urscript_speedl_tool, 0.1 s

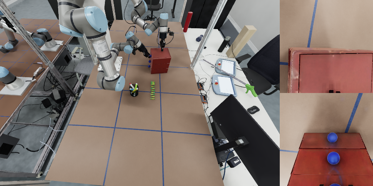R 96 821 1073, 63 77 6, -9 0 100, 44. L 235 775 1109, 3 91 -42, 9 -42 -90, 8. Camera 1009, 0 82 58, 100 0 0

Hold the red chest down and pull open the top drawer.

speedl(in_tool([0.001, 0.000, 0.010, 0.00, 0.00, 0.00]), a=5) # right
rq_move(128) # right
speedl(in_tool([0.001, -0.012, 0.010, 0.00, 0.00, 0.00]), a=5) # left
rq_move(233) # left
